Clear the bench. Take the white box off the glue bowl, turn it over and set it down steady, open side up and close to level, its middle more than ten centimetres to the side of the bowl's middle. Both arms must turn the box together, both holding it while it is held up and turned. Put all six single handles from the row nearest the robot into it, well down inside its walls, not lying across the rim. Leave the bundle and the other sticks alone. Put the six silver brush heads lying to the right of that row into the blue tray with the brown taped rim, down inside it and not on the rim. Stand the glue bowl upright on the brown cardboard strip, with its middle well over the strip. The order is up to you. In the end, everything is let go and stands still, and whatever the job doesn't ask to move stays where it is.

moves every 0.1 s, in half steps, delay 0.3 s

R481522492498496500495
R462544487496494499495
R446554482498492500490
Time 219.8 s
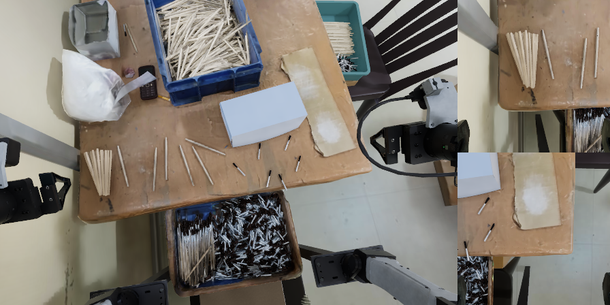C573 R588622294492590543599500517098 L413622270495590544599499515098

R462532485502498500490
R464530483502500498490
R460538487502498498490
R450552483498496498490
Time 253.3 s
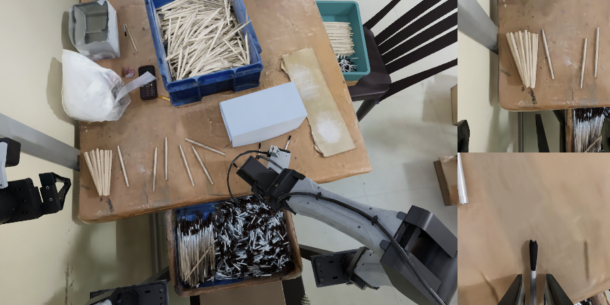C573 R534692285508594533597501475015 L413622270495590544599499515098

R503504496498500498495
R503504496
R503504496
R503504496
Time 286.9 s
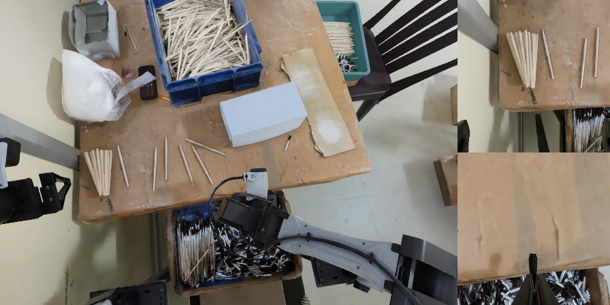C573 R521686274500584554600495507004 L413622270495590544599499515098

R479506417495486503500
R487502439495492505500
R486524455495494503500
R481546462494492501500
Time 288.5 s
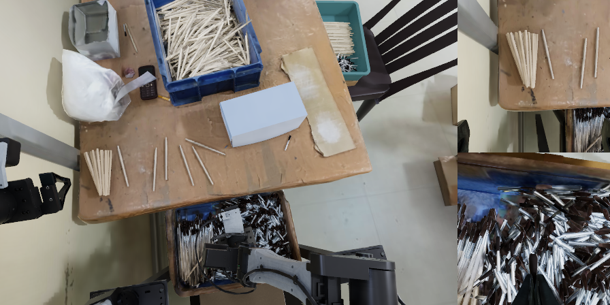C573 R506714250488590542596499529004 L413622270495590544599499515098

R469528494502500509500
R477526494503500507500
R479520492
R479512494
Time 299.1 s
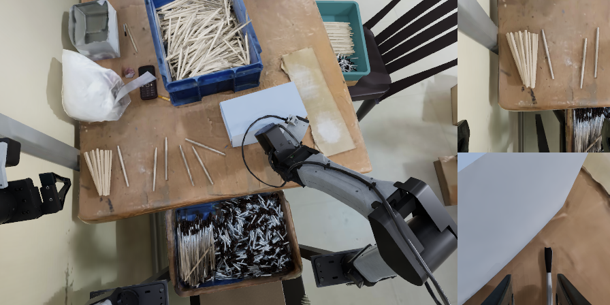C573 R549689316522577559592503462032 L413622270495590544599499515098

R514522478493500495500
R516522479493500495500
R516522479493502495500
R514522478493502495500
R514522478493500495500
R516522479493500495500
R516522479493500495500
R516522479493502495500
R516522479493502495500
R514522478493500495500
R514522478493500495500
R516522479493500495500
R516522479493502495500
R516522479493502495500
R516522479493502495500
R514522478493500495500
R514522478493500495500
R513518482495500495500
R511516484494500497500
R511516484494500497500
R511522484494500497500
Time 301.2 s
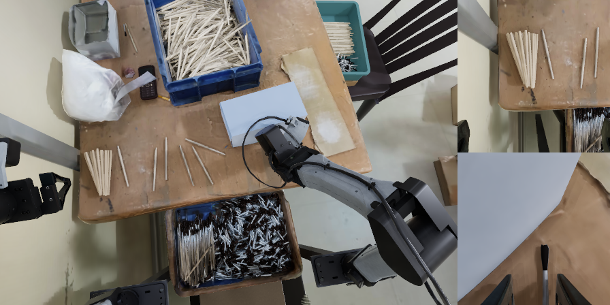C573 R549690316523578559592502462032 L413622270495590544599499515098

R511526486
R511532486
R511530486
R511526486
R511524484494502497500
R511522484494502497500
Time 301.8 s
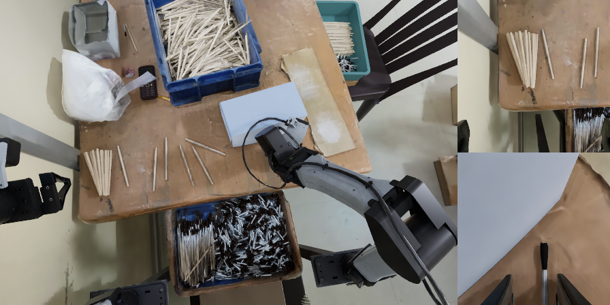C573 R549692316522578559592502462032 L413622270495590544599499515098

R511522484495500495500
R511522484495500495500
R511524484495500495500
R511522484495500495500
R511522482493500495500
R511522482492500497500
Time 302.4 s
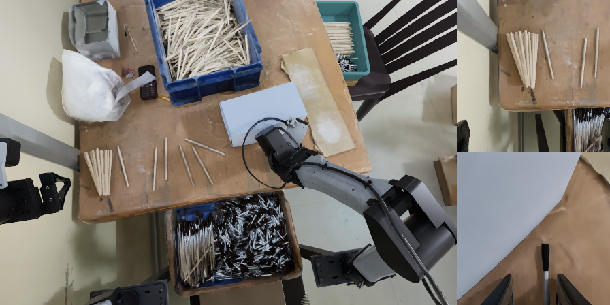C573 R549692316522578559592502462032 L413622270495590544599499515098

R511522482492500497500
R511524482493500495500
R511522482493500495500
R511522482493500495500
R511522482492500497500
R511522482492500497500
R511522482493500495500
R511522482493500495500
R511522482493500495500
R511522482492500497500
R511522482492500497500
R511522482493500495500
R511522482493500495500
R511522482492500497500
R511522482492500497500
R511522482493500495500
R511522482493500495495
R511522482494500497495
R511522482492500497490
R509522481492500497490
R507522483492500499490
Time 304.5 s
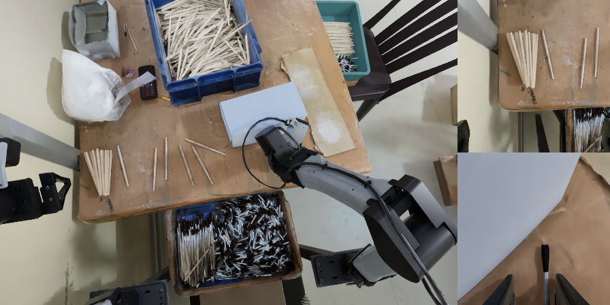C573 R549692316523577559592502462029 L413622270495590544599499515098

R505522483492500499490
R505522483492500499492
R505522483492500499494
R505522483492500499495
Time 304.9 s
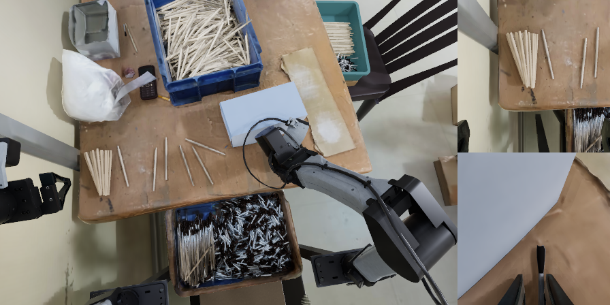C573 R550692316524577560592501461014 L413622270495590544599499515098

R507522483492500499495
R507522483492500499500
R508522481492500499500
R508522481492500499500
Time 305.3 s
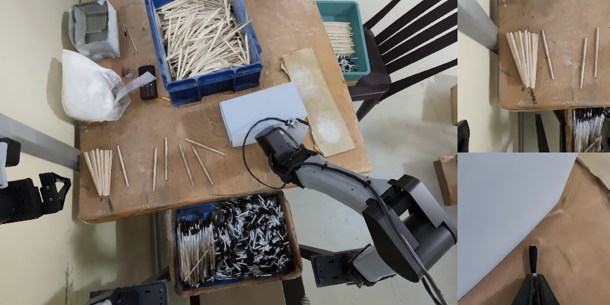C573 R550692316524577560592502461004 L413622270495590544599499515098

R497488461492500499505
R489454439492500499500
R478450423494494501500
R454452429502490509500
R454464427504488509500
R462480418499486506500
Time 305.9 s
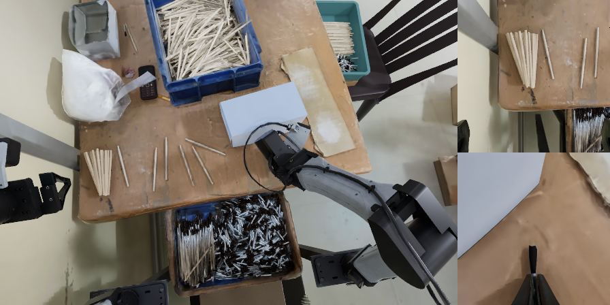C573 R551691309527580554592495462004 L413622270495590544599499515098

R467484415497484506500
R466484417497482506500
R464486416497480508500
R462488416497480508500
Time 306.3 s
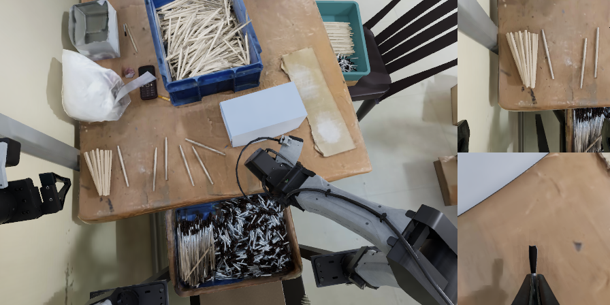C573 R544686297521581555596496471004 L413622270495590544599499515098

R465490414495480505500
R465490414495480505500
R467490415495480507500
R466490417495482507500
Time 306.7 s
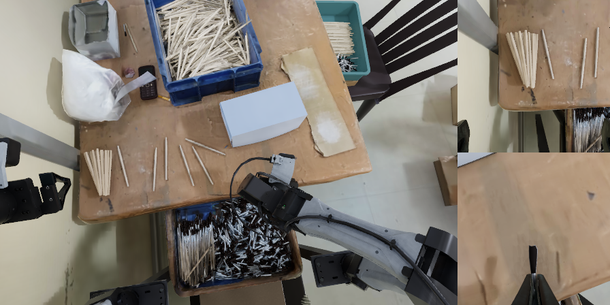C573 R537685284513582555599496484004 L413622270495590544599499515098

R466496417495482507500
R464502418495482507500
R464504420493482505500
R462520430493480503500
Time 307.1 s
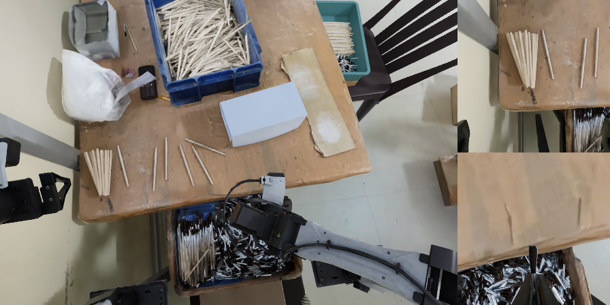C573 R530685271505584553600496498004 L413622270495590544599499515098

R454536439491480502500
R451546444491480502500
R450554452491480502500
R448558462491478502500
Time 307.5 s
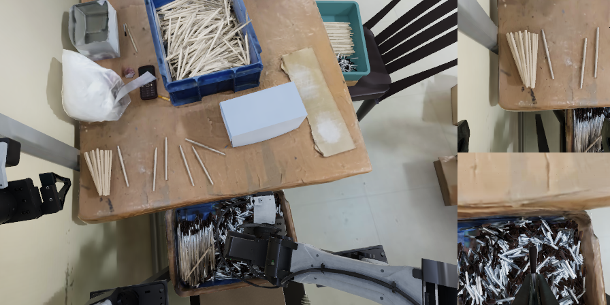C573 R524687259498586551599497510004 L413622270495590544599499515098

R451564467492476501500
R453564469494478497500
R453564467494482497500
R447562468496486499500
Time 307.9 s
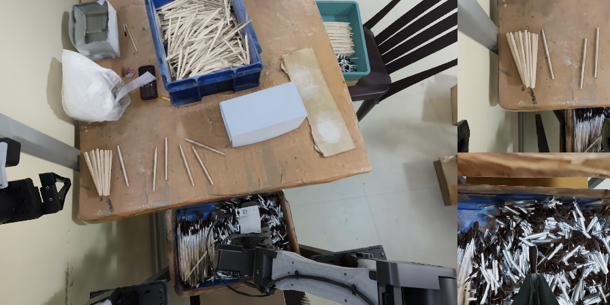C573 R515697253491588546598500520004 L413622270495590544599499515098

R438558470497492504500
R438558472499494504500
R443554475
R459536480
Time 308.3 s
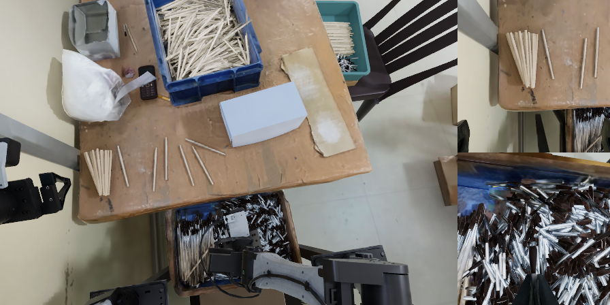C573 R509710249490590543596497528004 L413622270495590544599499515098

R468530486501500506500
R470528488501500506500
R474530489
R477524490
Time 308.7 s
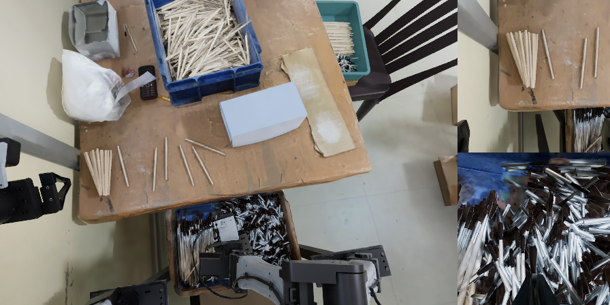C573 R503720246490590543595496530004 L413622270495590544599499515098

R479518490501500506500
R477512492501500506500
R479510492
R479510492501500506500
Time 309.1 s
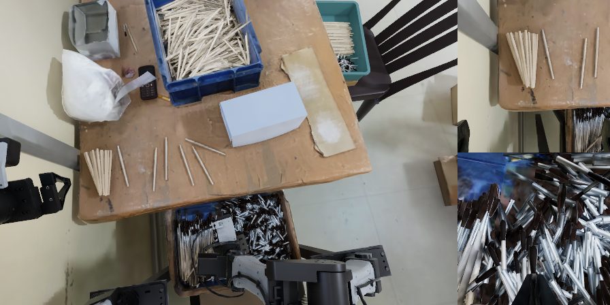C573 R501726245490590543595496530004 L413622270495590544599499515098

R479510492501500506500
R479510490
R481504491
R481500491501500506500
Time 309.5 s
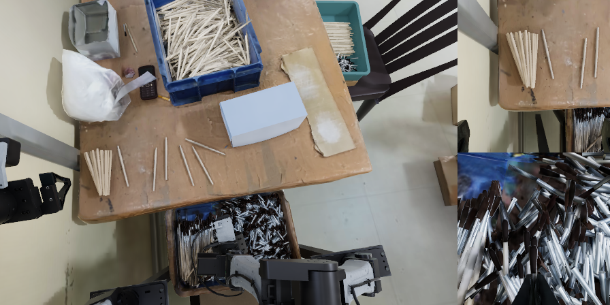C573 R500729245490590543595497530004 L413622270495590544599499515098

R481496492501500506500
R483496493
R483496493
R483494493
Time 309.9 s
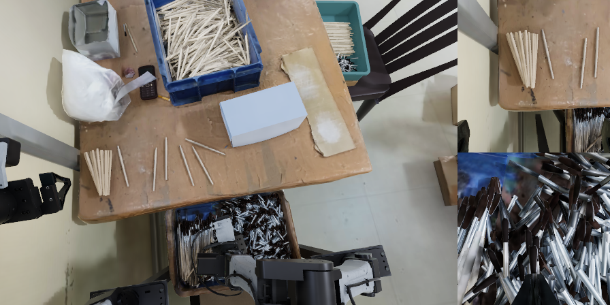C573 R500730245490590543595497530004 L413622270495590544599499515098

R483494493
R483494493
R483494493
R483496493
R487496494
R492498497
R494498499
R496498499
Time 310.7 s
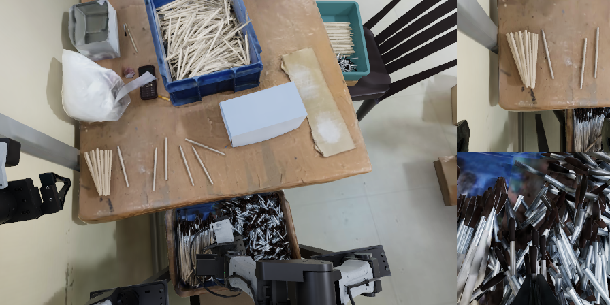C573 R499730244488590542595498530004 L413622270495590544599499515098

R496498499
R496498499
R496498499
R496498499
R496498499
R496498499
R496498499
R496498499
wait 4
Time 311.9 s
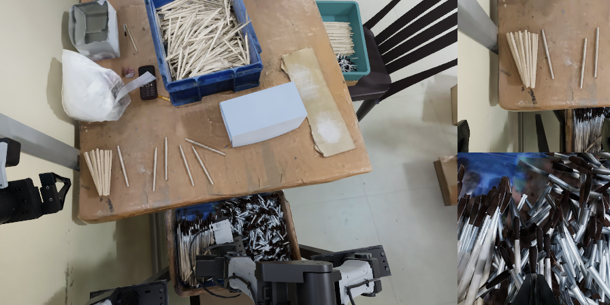C573 R498730244488590542595499530004 L413622270495590544599499515098

R505470505500500500540 L509506506504504501495
R511440506500500500540 L520514512506510499495
R513414508502500502540 L528520511508514499490
R520400514501500504540 L535520510511516498490
R535404519502500502530 L537516511511518498494
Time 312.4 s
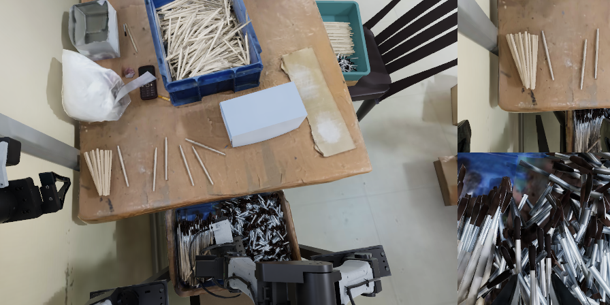C573 R499729244488590542595498530032 L413622270495589545599499514095

R549414521500500498511 L537516509511518498500
R556418527 L537518511511518498500
R558418529 L539520511511520498500
R558420527 L539520511511520498500
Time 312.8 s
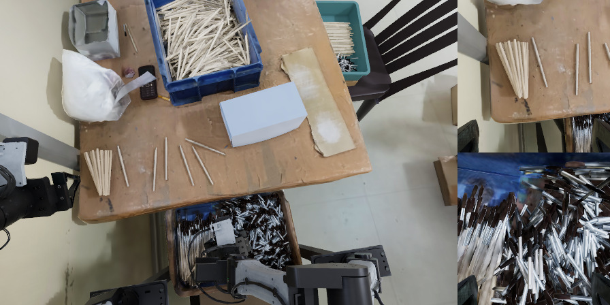C573 R500715244486589543595501530083 L418626273498587550600498507085

R558422527 L539520511511520498500
R560426525 L539520509511520498500
R561428523 L539518509511520498500
R564434526 L537518509511520498500
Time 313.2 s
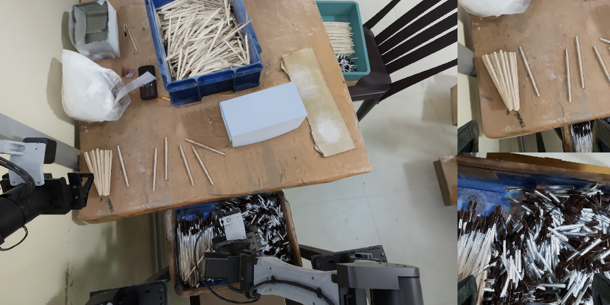C573 R507701248486589543596501529083 L422629276502584555600498499085

R568440527 L537518511511518498500
R572446527496496497500 L539520509511520498500
R578456530497494495500 L539520509511520498500
R581466533497494495500 L539520509511520498500
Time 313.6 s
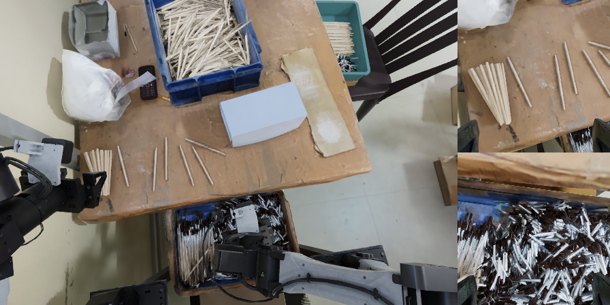C573 R514688253486589544596501528083 L427633278507580559599498490085

R585474536495492493500 L537520509511520498500
R587484536495492493500 L537520509511520498500
R587490534495490493500 L539520507511520498500
R588496532493490493500 L539518507511520498500
